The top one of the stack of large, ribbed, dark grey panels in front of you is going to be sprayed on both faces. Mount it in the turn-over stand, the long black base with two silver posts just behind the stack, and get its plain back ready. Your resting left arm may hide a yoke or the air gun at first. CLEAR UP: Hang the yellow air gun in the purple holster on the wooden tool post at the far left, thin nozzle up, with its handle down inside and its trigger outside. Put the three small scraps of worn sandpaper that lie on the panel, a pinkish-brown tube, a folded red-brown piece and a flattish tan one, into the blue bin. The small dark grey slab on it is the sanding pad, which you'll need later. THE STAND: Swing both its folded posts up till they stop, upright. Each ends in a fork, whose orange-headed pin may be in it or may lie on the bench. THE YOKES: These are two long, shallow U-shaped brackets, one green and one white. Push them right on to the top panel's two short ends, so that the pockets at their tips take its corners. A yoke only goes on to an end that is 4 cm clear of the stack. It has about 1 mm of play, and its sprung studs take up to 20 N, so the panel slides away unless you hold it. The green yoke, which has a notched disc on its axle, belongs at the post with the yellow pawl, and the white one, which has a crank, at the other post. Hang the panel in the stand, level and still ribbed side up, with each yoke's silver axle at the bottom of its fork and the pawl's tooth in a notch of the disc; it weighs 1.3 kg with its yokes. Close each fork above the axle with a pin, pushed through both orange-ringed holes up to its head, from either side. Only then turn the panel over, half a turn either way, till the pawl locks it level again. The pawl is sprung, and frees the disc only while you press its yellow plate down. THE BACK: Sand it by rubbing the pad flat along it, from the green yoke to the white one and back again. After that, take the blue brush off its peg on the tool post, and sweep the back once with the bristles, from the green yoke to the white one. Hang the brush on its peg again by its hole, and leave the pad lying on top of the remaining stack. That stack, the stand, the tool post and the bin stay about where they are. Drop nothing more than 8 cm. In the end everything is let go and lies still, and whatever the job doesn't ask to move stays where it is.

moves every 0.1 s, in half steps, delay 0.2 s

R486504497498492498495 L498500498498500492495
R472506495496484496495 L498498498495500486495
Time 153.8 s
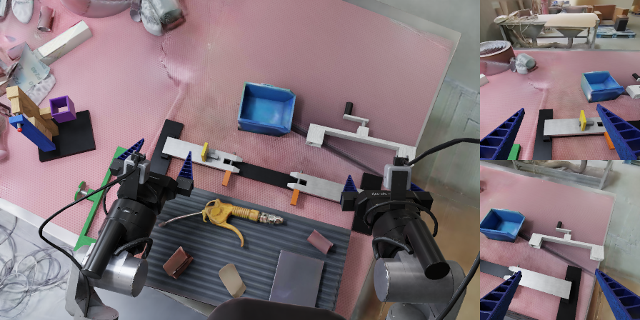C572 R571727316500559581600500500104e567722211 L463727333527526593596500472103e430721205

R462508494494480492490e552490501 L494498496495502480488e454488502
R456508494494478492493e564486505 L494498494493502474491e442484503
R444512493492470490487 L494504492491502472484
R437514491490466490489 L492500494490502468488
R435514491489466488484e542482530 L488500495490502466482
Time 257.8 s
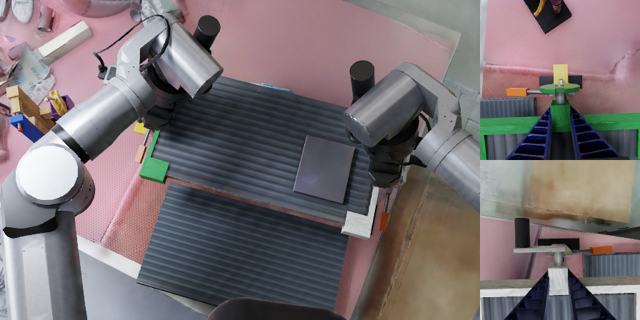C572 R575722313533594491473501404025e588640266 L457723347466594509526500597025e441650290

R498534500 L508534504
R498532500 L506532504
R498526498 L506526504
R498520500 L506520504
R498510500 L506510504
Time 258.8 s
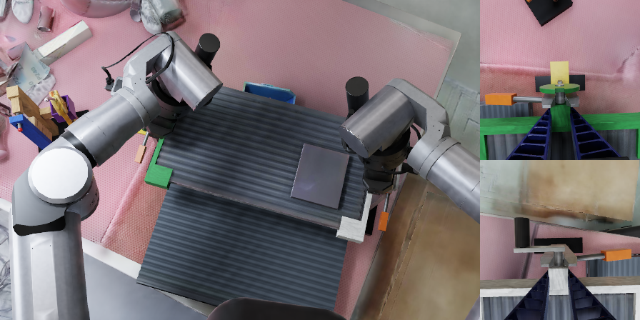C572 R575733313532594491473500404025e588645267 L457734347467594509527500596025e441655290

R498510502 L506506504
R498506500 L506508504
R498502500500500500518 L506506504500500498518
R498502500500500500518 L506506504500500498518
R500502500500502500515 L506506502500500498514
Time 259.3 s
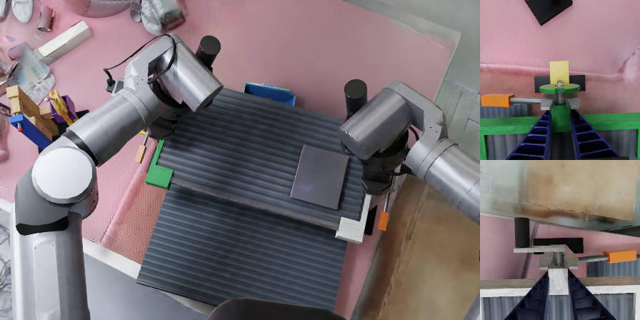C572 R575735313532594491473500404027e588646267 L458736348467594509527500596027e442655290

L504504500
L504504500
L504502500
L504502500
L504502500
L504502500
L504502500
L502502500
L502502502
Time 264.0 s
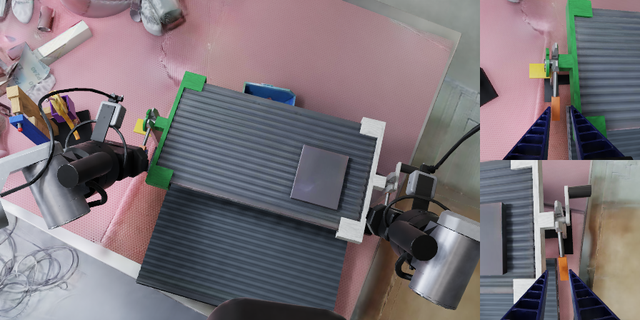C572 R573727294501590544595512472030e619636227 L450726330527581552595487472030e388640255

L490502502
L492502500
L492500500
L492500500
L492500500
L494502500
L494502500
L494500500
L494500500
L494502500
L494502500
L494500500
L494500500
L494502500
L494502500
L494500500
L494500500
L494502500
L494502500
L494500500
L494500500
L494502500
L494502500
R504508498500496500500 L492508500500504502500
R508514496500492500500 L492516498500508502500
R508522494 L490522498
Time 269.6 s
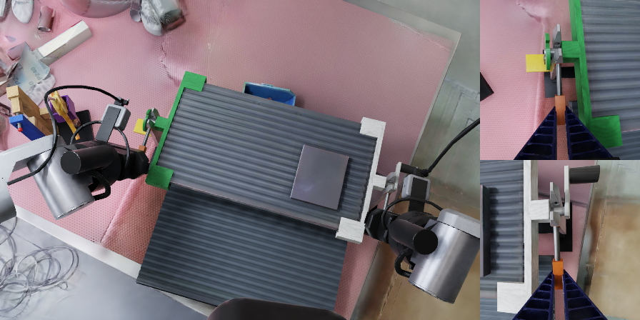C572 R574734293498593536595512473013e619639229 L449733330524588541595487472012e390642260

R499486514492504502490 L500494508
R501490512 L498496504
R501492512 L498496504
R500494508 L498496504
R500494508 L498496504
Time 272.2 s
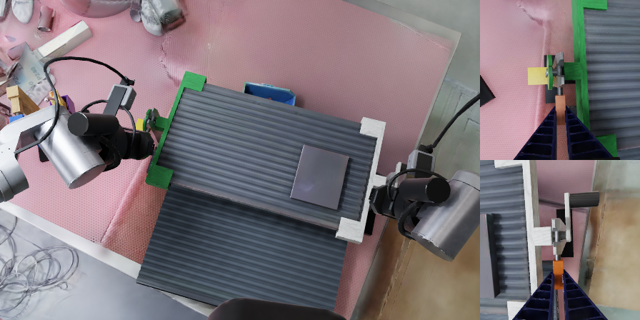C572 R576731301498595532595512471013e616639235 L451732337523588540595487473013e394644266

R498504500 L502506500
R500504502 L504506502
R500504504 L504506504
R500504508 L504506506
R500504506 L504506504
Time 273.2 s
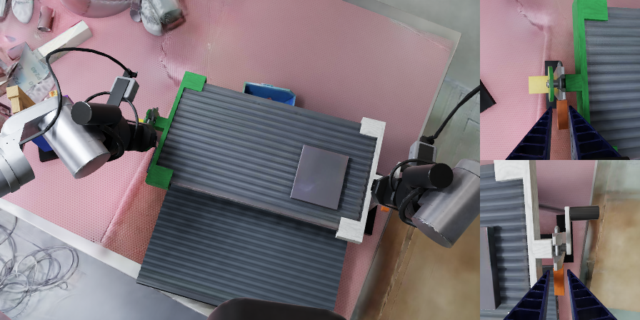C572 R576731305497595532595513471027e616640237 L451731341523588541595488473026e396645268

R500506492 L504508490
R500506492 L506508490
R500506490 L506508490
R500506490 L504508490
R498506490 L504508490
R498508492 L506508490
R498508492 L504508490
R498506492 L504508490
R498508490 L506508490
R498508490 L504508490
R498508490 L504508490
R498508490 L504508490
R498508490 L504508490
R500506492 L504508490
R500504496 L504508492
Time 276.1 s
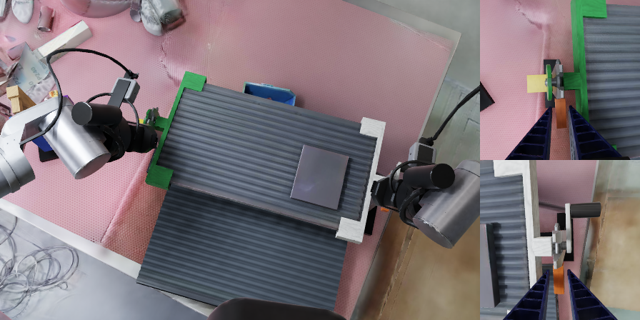C572 R577731303496595530595513471027e615638236 L451731340523589540595487473026e395644266

R468422496512500491518 L489452481
R446446511517498489540 L470466493
R437478523521498487540 L452486508
R427494522519496487532 L441496515
R453494514512498491513 L461496512
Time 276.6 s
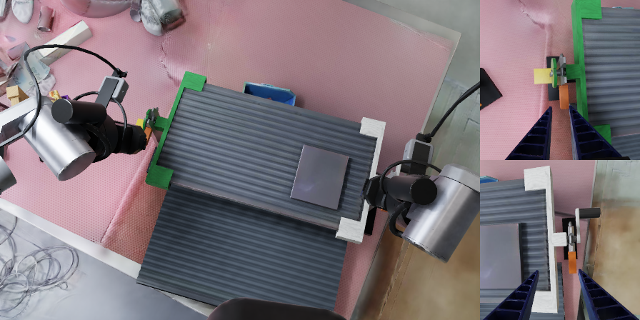C572 R567720304504591541595509470075e613636239 L445725338524589539595487472026e392641263

R453496514512498489519e470516549 L477508515504506502491
R443494525519500487516e455522564 L483516523506516502491
R425496522519496487509 L479522525506518500495
R455496514512498491500 L483516517504510500500
R457512514508498496500 L495516514504510502491
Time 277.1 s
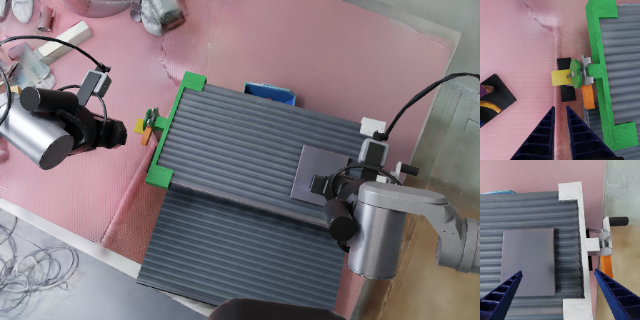C572 R551719310514583554596502472103e601640255 L437727343527587541592489462018e391643262

R453528520508502494500 L509518518508520502491
R443536517508500494500 L509522518508522500495
R469522512e467530526 L502514510504510500500
R492508502e494518506 L505516516506514500492
L511524523510528502493
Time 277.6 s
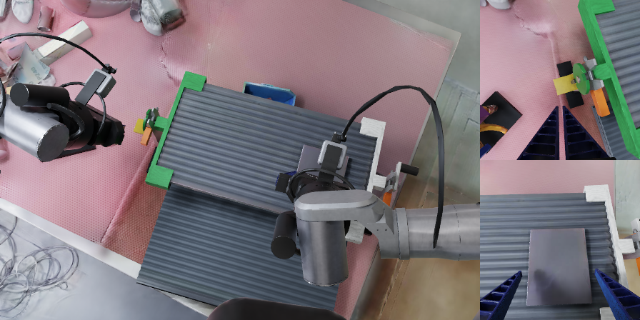C572 R541725313517579559596500472103e591645265 L439731347532585541585493448003e392647264

R500496502 L509532526510530502500
L509528524510524502500
L505522518508516502500
L508518508504508500500e504526506
L508516504
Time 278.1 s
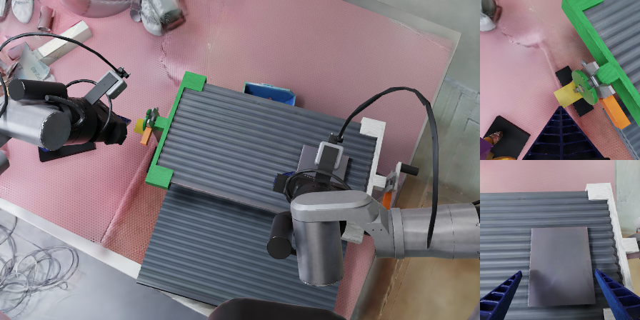C572 R541725313517579559596500472103e590646265 L441737352540582540571500430000e394652267

L510516500500502500500
L506514502
L506512500500504500500
L504512500
L506510500
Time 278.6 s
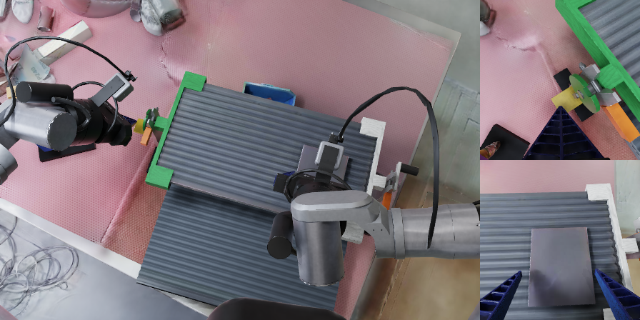C572 R541725313517579559596500472103e590646265 L443740352541582540569500428000e395656268

L506510500502502500500
L504510500
L504508496
L502504498
L500504498
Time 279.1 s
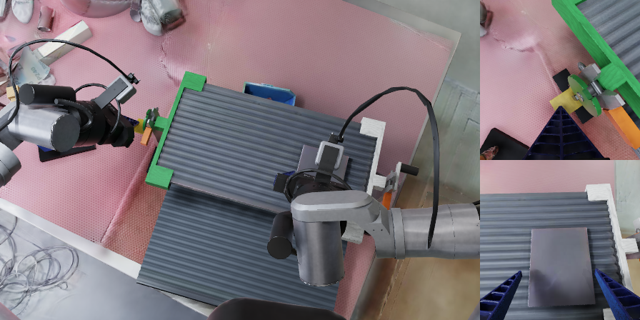C572 R541725313517579559596500472103e590646265 L444742352542582540569501427000e395657268

L500504498
L500504498
L500504498
L500504498
L500504498
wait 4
R502506500
R506510500
R506520498
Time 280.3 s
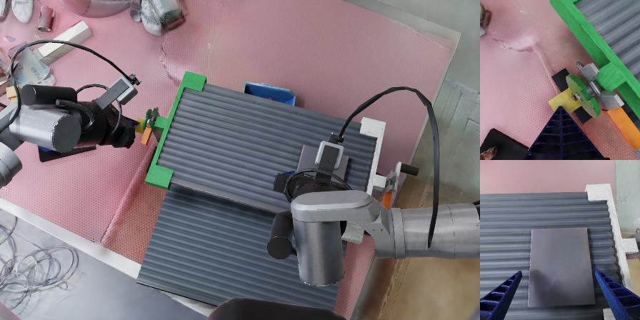C572 R541724314517579560596500472103e590646265 L444742352542582540569500427000e395657268

R504522498
R502520496
R500516496
R498516498
R498516498
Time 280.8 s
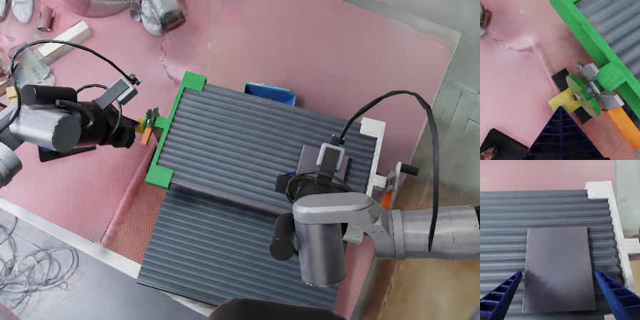C572 R542728314517578560596500472103e591648265 L444742352542582540569500427000e395657268

R500516496
R500516496
R498512498498498500460
R498508498498498500460
R500504498498500500460
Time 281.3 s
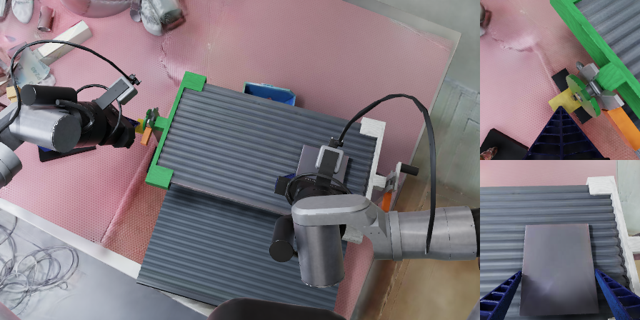C572 R542730314517579559596500473092e590649266 L444742352542582540569500427000e395657268

R500504498498502500460
R500504498498502500460
R500504498
R500504498
R500504498
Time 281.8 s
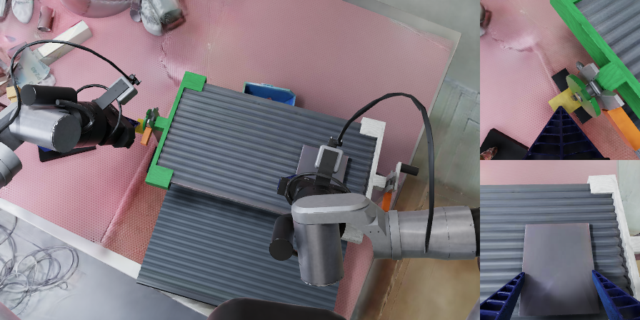C572 R542731314517579559596500472092e591649266 L444742352542582540569500427000e395657268

R500504498
R500504498
R500504498
R500502498
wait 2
R500492498
R500482498
R488466493502490500490
R473452487504480500490
R459468474502470500490
R450486468502462502490
R450496464502460502490
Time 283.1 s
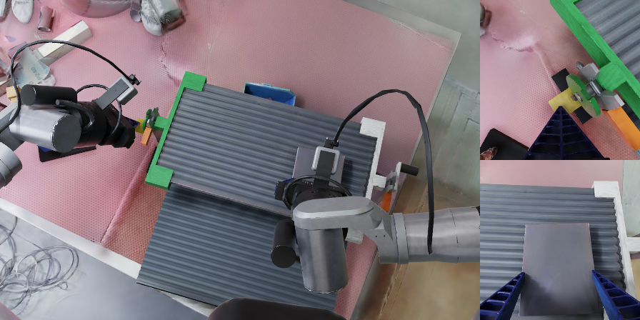C572 R536724309507579561599500488092e592646264 L444742352542582540569500427000e395657268

R452498462500462500490e510510496
R450500460500462500490e508514498
R448498462502462502490
R450498462502462500490
R452498462500462500490
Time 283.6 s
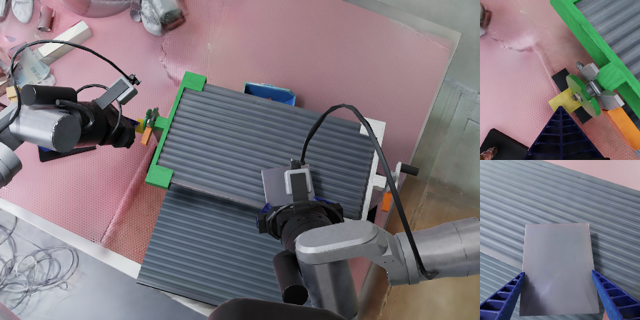C572 R523724299485579560597500524091e594647263 L444742352542582540569500427000e395657268

R450496462500462500490
R452496464502462500490
R450498464502462500490e502512500
R450498462502462500490e500514502
R448502462500462502490
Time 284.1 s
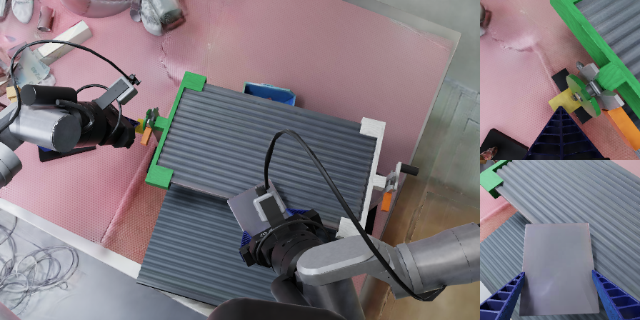C572 R511724290468579552585499553091e594647263 L444742352542582540569500427000e395657268

R450508462500462502490
R456520464500462500490
R460528466500462500490
R468544469500466500490
R473558471500468500490
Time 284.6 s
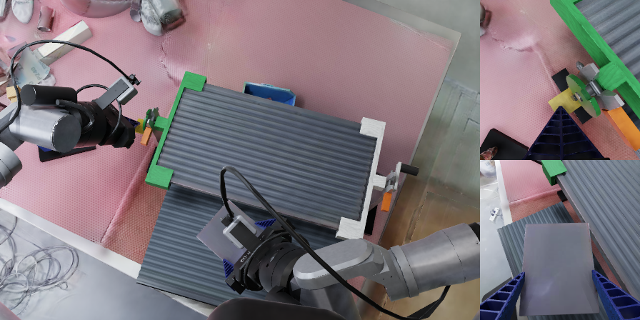C572 R498728280451579537560500580091e593651264 L444742352542582540569500427000e395657268

R483546479500478500490e500538500
R493548486500484500490e506542496
R493560488500482500490
R495572484500480500490
R498546492500488500490
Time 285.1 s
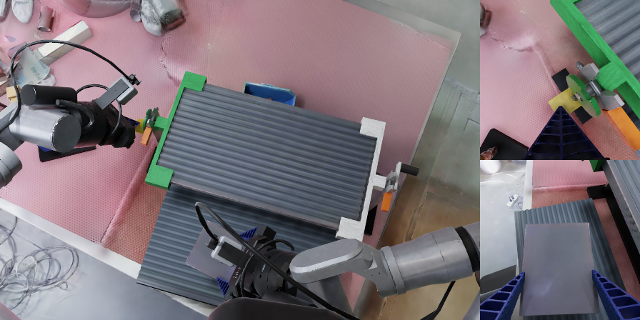C572 R494744274443578524539500592091e592660265 L444742352542582540569500427000e395657268

R502544492498492498490
R496546494500488500490
R500548492500488500490e502536492
R500538496502492500490e504534490
R498530496500494500490
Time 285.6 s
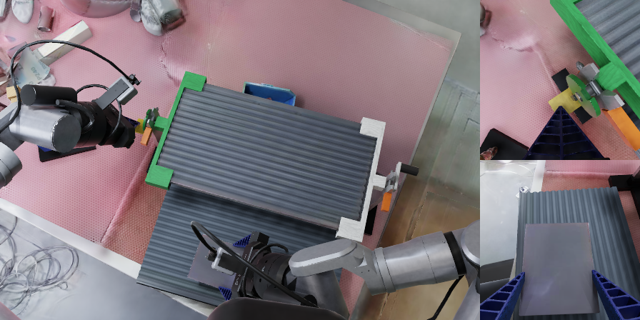C572 R493755272441579518529500596091e591666264 L444742352542582540569500427000e395657268

R498516498
R500514500
R500514500
R500516500e506522490
R500512502e506522490
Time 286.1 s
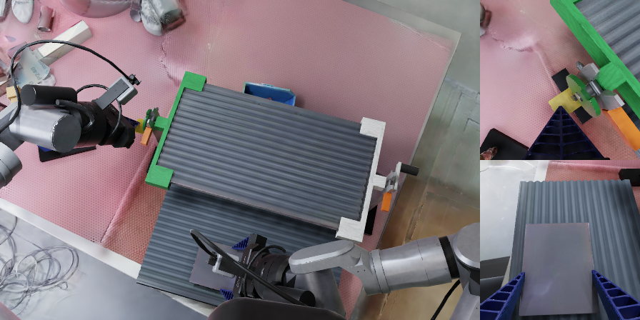C572 R493760271440579517527500596091e591671263 L444742352542582540569500427000e395657268

R498510500
R498510502
R498510502
R500508502
R500504500500498500514
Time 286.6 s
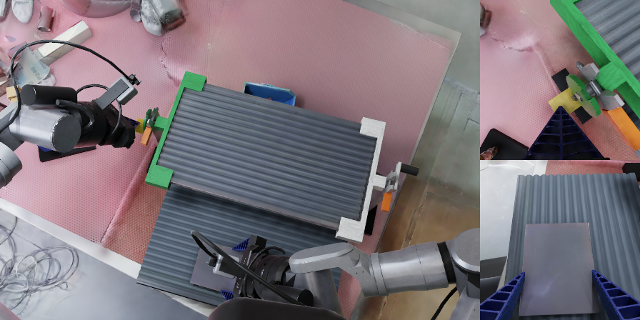C572 R493763272441579517527500596091e591675261 L444742352542582540569500427000e395657268

R498502500500498500513
R498500502502500500511e502506496
Re504506496
hold
hold
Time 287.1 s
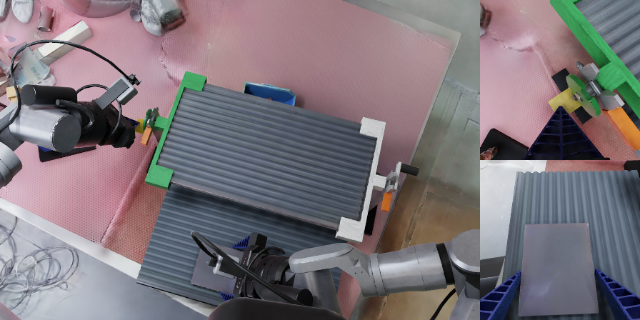C572 R493764271441579517527500596103e591676261 L444742352542582540569500427000e395657268

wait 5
R502488500
R502476500
R506448504
R512428503
R544424506
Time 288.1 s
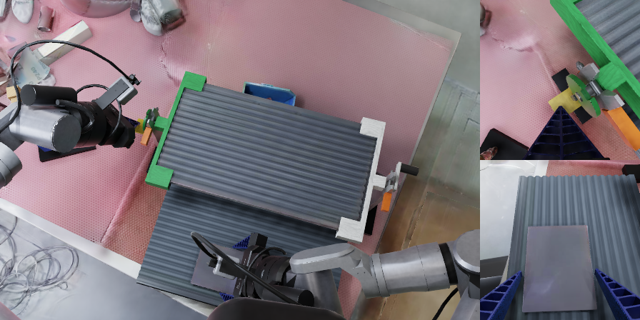C572 R494757271441579516527500596103e596669259 L444742352542582540569500427000e395657268

R576432504
R592436506500500496500
R590436502
R590434506e562420415
R590438506502500498500e559436401
